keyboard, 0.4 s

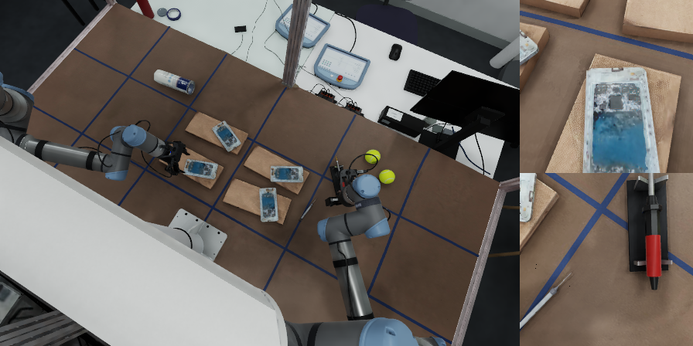R 347 1099 190, 5 100 -1, 99 -5 11, 87. L -347 1176 392, 42 91 -8, -19 1 -98, 87. Camera 1247, 0 96 28, 100 0 0

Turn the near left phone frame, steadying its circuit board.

R> a106 r1 w8 i4 q10 j2
